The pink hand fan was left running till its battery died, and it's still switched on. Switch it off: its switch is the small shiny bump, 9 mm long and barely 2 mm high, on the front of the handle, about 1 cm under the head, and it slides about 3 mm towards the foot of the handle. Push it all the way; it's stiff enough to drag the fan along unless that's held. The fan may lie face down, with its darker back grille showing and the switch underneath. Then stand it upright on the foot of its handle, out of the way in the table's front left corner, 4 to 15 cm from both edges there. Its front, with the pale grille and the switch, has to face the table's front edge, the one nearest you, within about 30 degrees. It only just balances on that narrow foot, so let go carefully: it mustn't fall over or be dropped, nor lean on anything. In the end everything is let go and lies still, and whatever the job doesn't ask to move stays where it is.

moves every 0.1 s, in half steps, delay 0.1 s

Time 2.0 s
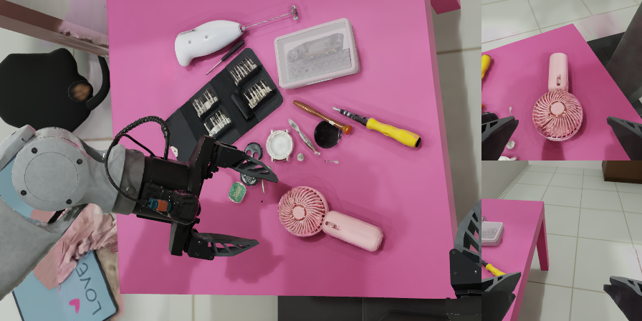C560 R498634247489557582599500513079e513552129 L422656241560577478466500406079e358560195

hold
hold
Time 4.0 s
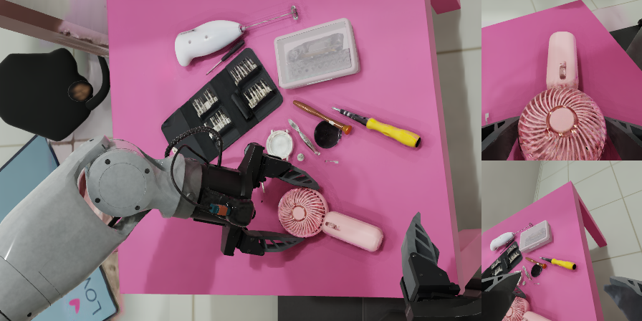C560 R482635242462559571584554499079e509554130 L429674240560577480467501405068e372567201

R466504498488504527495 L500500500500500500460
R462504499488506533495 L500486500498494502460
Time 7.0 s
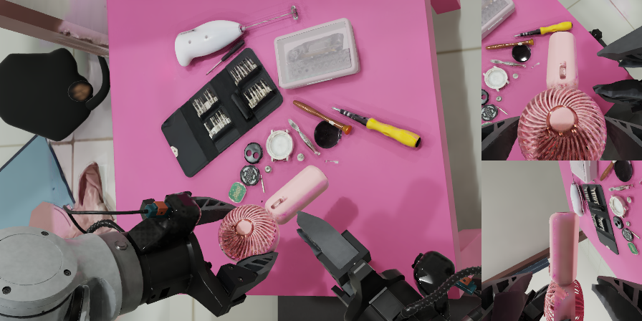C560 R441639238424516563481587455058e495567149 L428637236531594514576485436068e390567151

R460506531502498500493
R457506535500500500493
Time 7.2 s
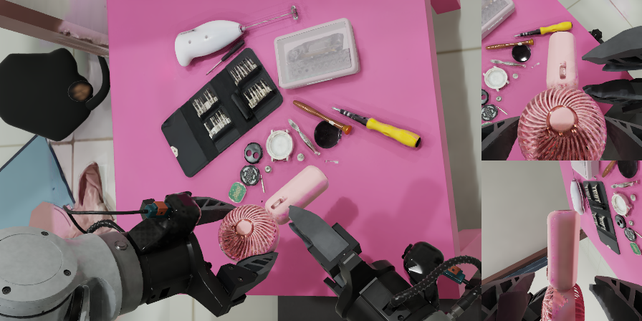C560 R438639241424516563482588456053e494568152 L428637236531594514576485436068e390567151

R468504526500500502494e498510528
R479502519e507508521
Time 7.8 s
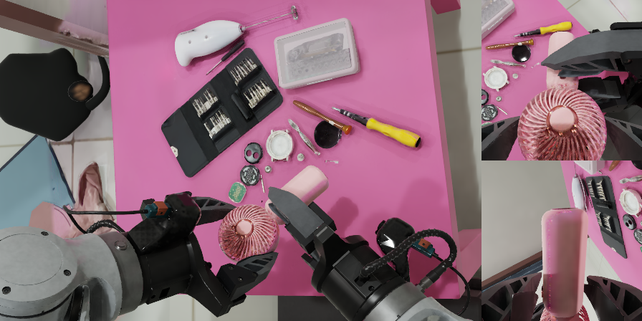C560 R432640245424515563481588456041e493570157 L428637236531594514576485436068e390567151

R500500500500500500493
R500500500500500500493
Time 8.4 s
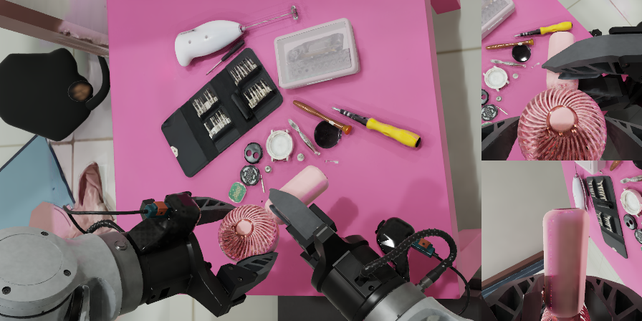C560 R432640246424515563481588456032e493570157 L428637236531594514576485436068e390567151

R505504505500500500506
R511506509
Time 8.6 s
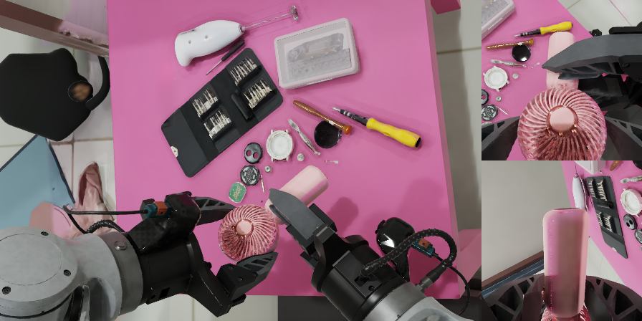C560 R432640246423515563481588456032e493570157 L428637236531594514576485436068e390567151

R514508514
R518510516
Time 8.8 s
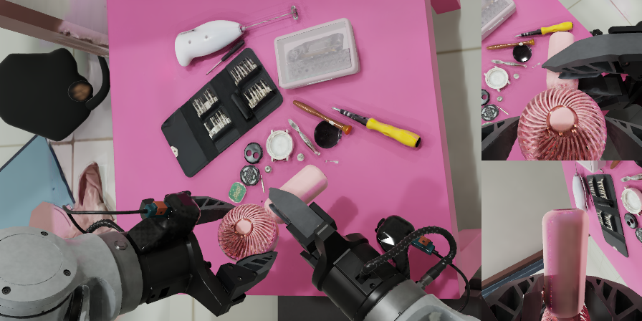C560 R432640246423514562480587455032e494571158 L428637237531594514576485436068e390567151

R518510515
R520510515
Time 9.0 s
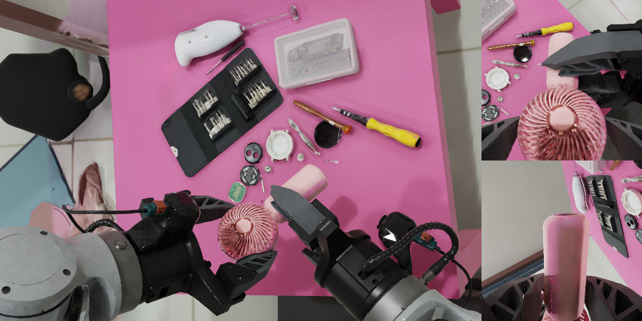C560 R432640246422514562480587455032e494571159 L428637237531594515576485436068e390567151

R518508515e517502508
R519508513501504494500e518502504 L501502496
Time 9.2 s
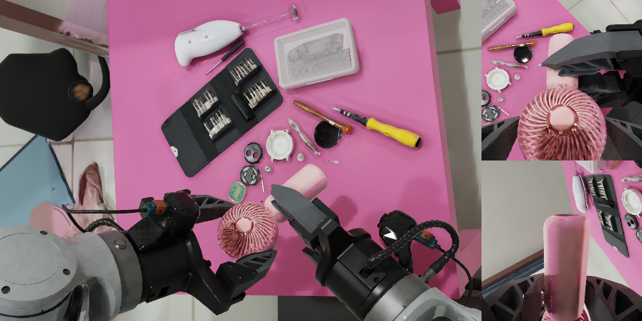C560 R432641247422513561479587455032e494571160 L428637237531594515576485436068e390567151

R519508513501502494518 L501502496
R519508513501504494518 L501502496
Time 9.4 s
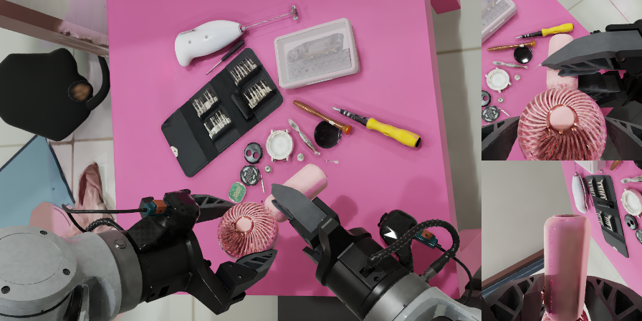C560 R433641247423514562480587455035e496571160 L428637237531594515576485436068e390567151

R508502503500502498511
hold
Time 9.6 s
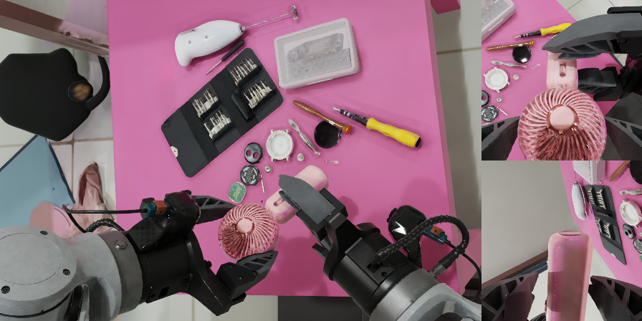C560 R434642249423516562482588456048e496571160 L428637237531594514576485436068e390567151

hold
hold
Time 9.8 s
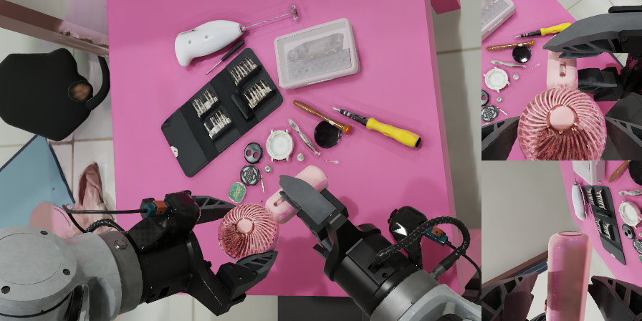C560 R435642248424516563482588455049e496571160 L428637237531594514576485436068e390567151

hold
R508496487
R518492474
R528490457
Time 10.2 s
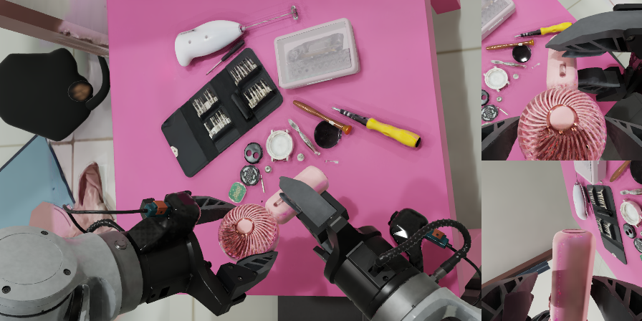C560 R435641247424515563481588456049e497571158 L428637237531594514576485436068e390567151

R531486448498502498500
R526490459
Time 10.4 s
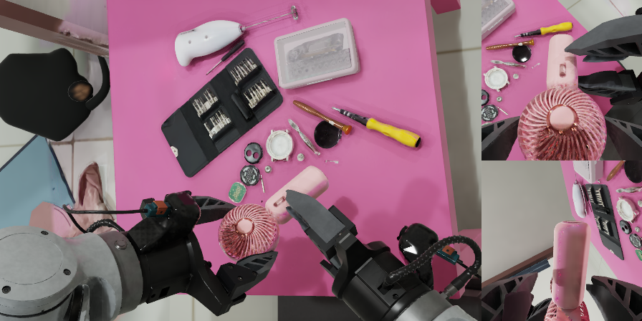C560 R438639243424516563481588456049e498569154 L428637237531594514576485436068e390567151

R518496472
R509498489
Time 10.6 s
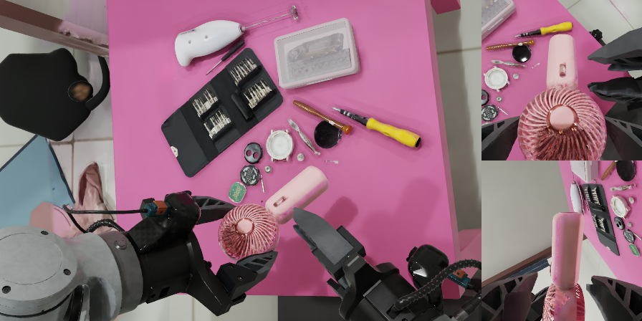C560 R440639239424516563482588455049e499568150 L428637237531594514576485436068e390567151

R505498495e514498498
R502498498e512500502
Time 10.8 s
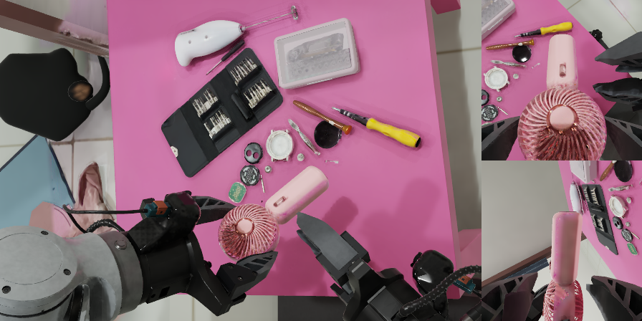C560 R441638239425516564481588455049e500567149 L428637237531594514576485436068e390567151

R497502496
R496502497
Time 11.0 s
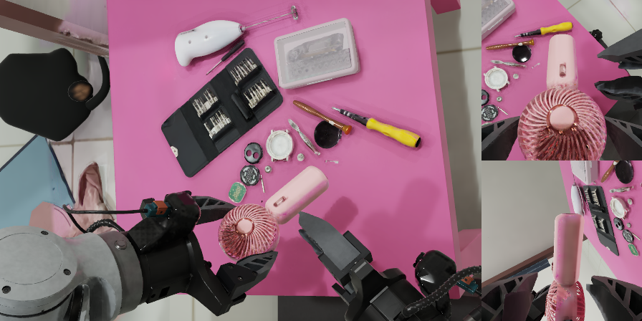C560 R442638238425516564481588455049e501567149 L428637237531594514576485436068e390567151

hold
hold
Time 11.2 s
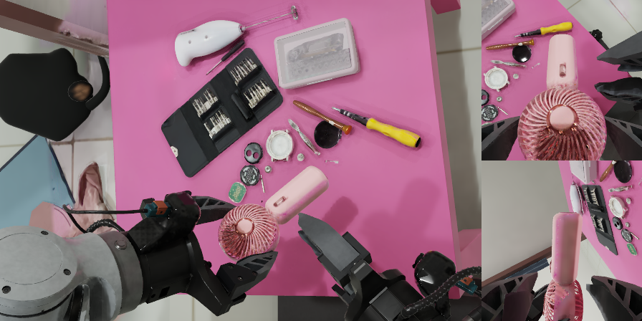C560 R442639238425517563482588455049e501567149 L428637237531594514576485436068e390567151

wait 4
R509496495 L484502498501506504490
R516492488 L469504494503514508490
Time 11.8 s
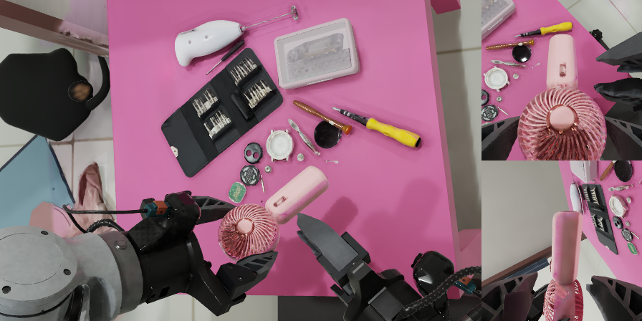C560 R441638238424516563482588455049e502567149 L427637236531594514575485436068e389567151

R532488472 L437506492508526515490
R543486461 L415508489510536519490e458484484
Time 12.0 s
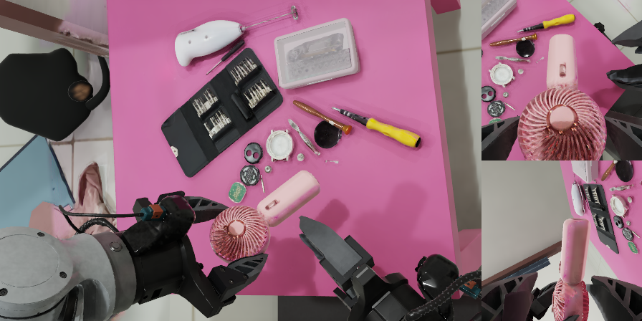C560 R443637237424516563481588456049e503566147 L423638236528595514571489431068e385566151

R552484456 L397510486511540526490e458478480
R552482454e549472464 L395510484513540526490
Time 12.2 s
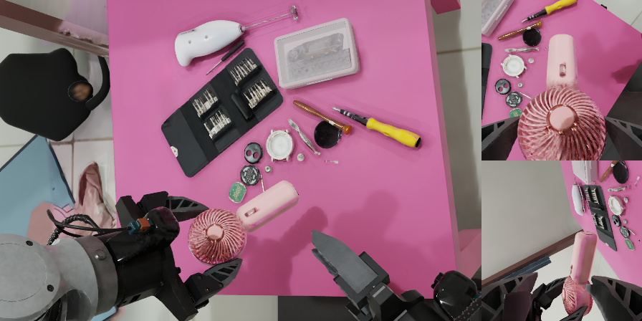C560 R448635233424516563481588456049e506564144 L414639234522596514561497420068e380564150

R552482454e553470469 L399510485514546528490
R547484450 L409510486514548530490
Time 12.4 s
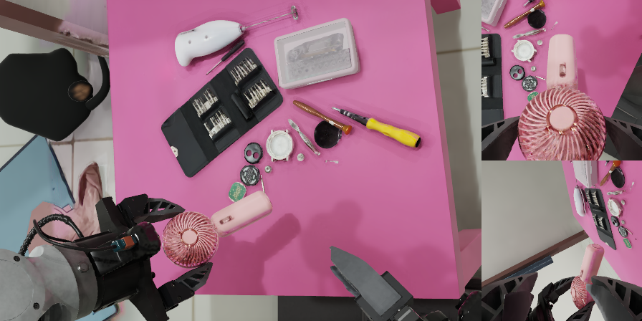C560 R453633229425516564481588456049e510562140 L403640233515598516547507412068e374561148

R535488462 L423508488514552532490
R528492473 L433506487514556532490
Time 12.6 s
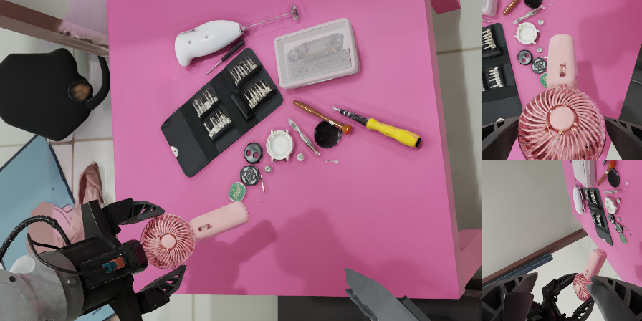C560 R457631225424516563481588456049e514559138 L394641232507598519529516406068e366557147

R514494488 L439506486516558532490
R507498493e524494503 L439508486516558532490
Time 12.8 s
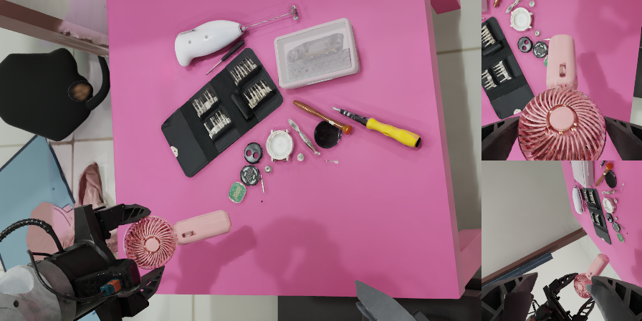C560 R460631223424516563482588455049e516557136 L386642232500597525506525403068e359552146

Re523496507 L444510483514558532490
R499502496 L442510484514556534490
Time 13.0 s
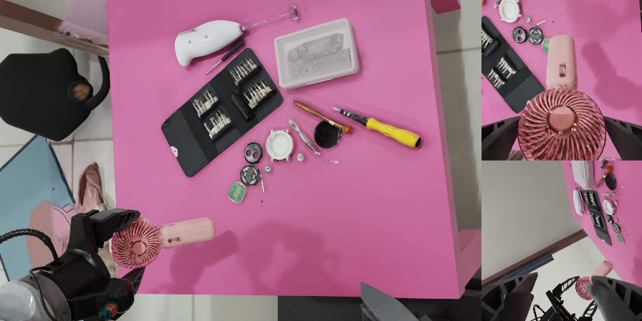C560 R460631222425517564481587455049e517557136 L380642231494595532482530406068e353546146

L450510483512556534490
L458508484512558534490
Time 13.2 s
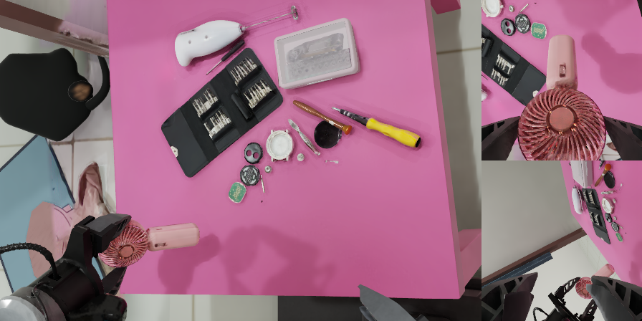C560 R460631222424517563482588455049e518557137 L374643231489591539459532414068e348541147

L468508486514558532490
L474508484514558532490
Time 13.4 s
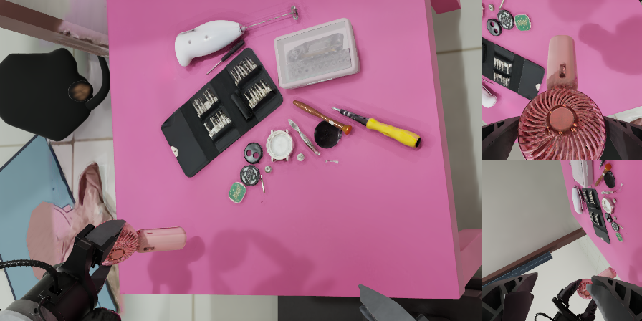C560 R460631222424517563482588455049e518557137 L370643231487587547438530427068e343536148

Re515498506 L478508485514556534490
Re517498506 L478508487514556534490
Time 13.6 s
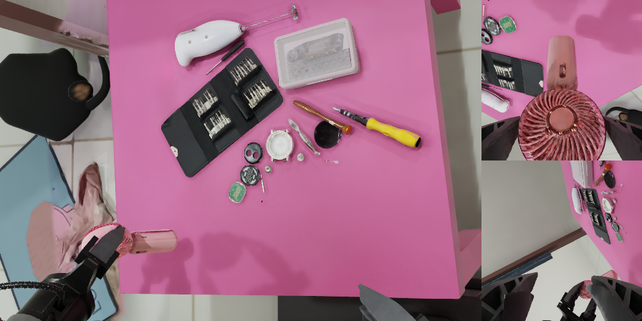C560 R460631222425516564481588455049e519557137 L367643230487582555421525444068e340533150

R499500496 L479508489512556532490
L477510489512554532490
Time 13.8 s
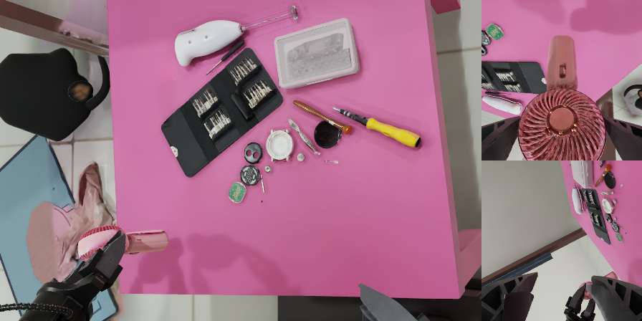C560 R460631222424517563482588455049e520557137 L365643230490577562408517464068e338531153

L481518491511542526490
L485528492508530517490
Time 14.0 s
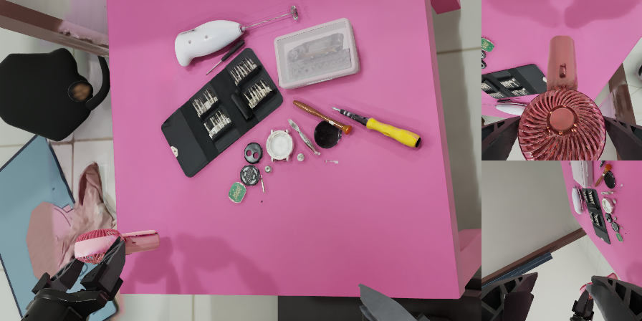C560 R460631222424517563482588455049e520557137 L363645229494574567402508482068e336530154

L492530499505514509490
L498532500
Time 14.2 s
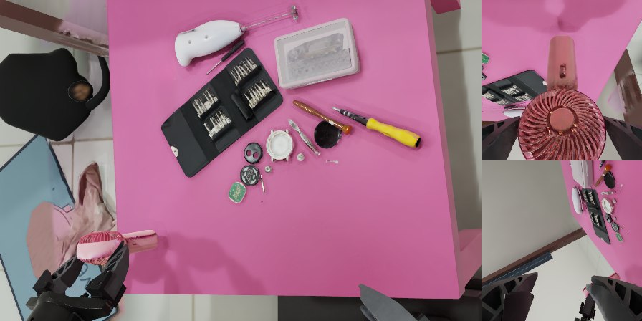C560 R460631222424517563482588455049e520556137 L361647228496572570400503491068e337531155

L504522503
L502512502
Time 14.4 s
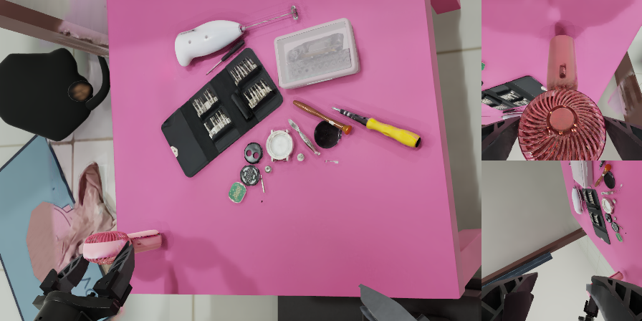C560 R460631222424517563482588455049e521556138 L361650228496571570400502492068e339534154

Re509500505 L502506500
Re509500505
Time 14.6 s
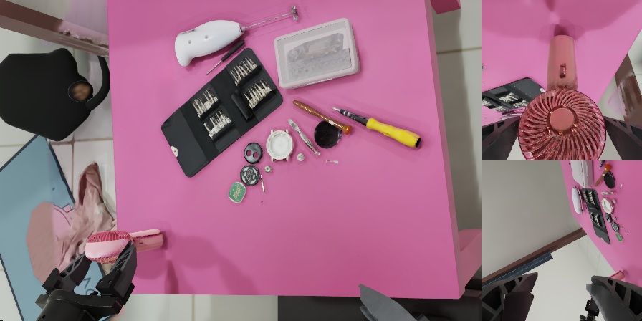C560 R460631222425517564482588455049e521556138 L361651228496571570400502491068e339534154

Le495498507
Le495498507
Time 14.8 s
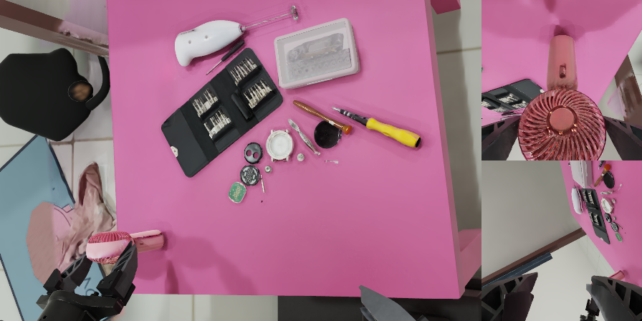C560 R460631222424517563482587455049e522556138 L361652228496571570400502491068e339535154

hold
hold
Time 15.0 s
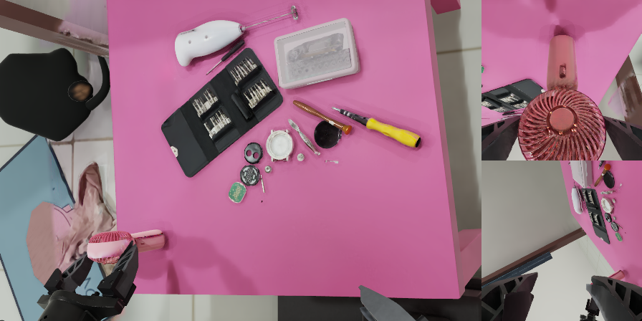C560 R460631222424517563482587455049e522556138 L361652228496571570400502492068e339535155

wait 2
L500502502
L500504500500502498490
